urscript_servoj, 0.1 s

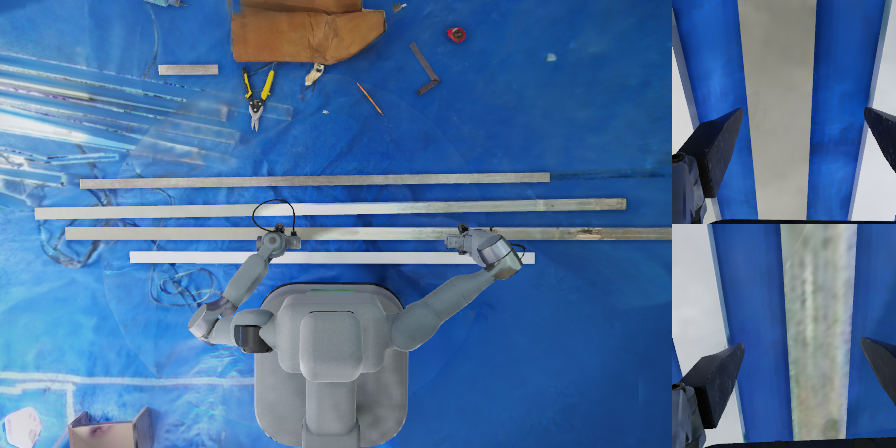R joints 22 36 -144 82 35 3 -4, 220 -510 53, 0 0 -100, 100 0 0, 77. L joints 73 -55 4 -103 56 35 70, 222 200 54, 1 0 -100, -100 1 -1, 77. Camera 387 -6 2408, -5 -1 -100, -1 -100 1
servoj([0.3871, 0.6207, -2.5147, 1.4285, 0.6144, 0.0579, -0.0659]) # right
rq_move(62) # right
servoj([1.2801, -0.9580, 0.0613, -1.7926, 0.9823, 0.6063, 1.2225]) # left
rq_move(60) # left

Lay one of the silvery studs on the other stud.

servoj([0.3658, 0.6101, -2.4959, 1.3660, 0.6039, 0.0967, -0.0956]) # right
rq_move(59) # right
servoj([1.2720, -1.0303, 0.0361, -1.7691, 1.0562, 0.5799, 1.2690]) # left
